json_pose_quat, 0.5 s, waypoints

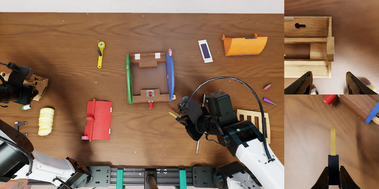R 197 -113 94, 27 50 -82, 75 -65 -16, 11. L 311 471 80, 38 -11 -92, -26 -96 0, 38. Camera 63 34 786, 32 0 -95, 1 -100 0
{"right": {"position": [0.197, -0.113, 0.094], "rotation": [0.188, -0.877, -0.377, -0.232], "gripper": 0.011}, "left": {"position": [0.311, 0.471, 0.080], "rotation": [0.028, 0.971, -0.129, 0.200], "gripper": 0.038}}

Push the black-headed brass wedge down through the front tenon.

{"right": {"position": [0.211, -0.119, 0.108], "rotation": [0.224, -0.948, -0.181, -0.137], "gripper": 0.000}, "left": {"rotation": [0.028, 0.971, -0.129, 0.201]}}
